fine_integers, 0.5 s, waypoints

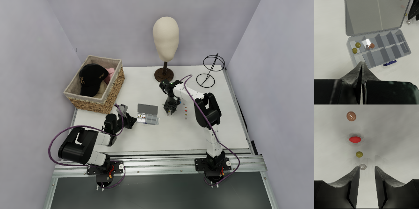R 337 -83 26, 8 -8 -99, -48 -88 3, 26. L 283 145 40, 72 -61 -32, -50 -78 38, 0. Camera -170 16 945, 53 -1 -85, -3 -100 0
33739,-8310,2576,29845,-7582,1534,2556,28340,14494,3964,21224,-3162,13108,0

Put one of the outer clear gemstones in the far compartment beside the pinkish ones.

33562,-7423,2808,30241,-7377,1399,2568,27787,15079,2535,21861,-2911,12557,0
